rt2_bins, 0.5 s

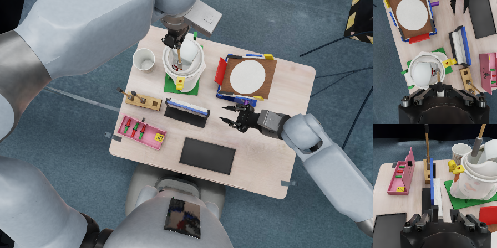R 384 -67 221, 7 67 -74, 100 -9 1, 34. L 511 121 432, 0 0 -100, -97 26 0, 14. Camera 273 36 1138, 4 1 -100, 26 -97 0

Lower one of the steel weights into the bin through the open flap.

0 128 128 128 128 128 128 171 131 127 126 128 128 128 255
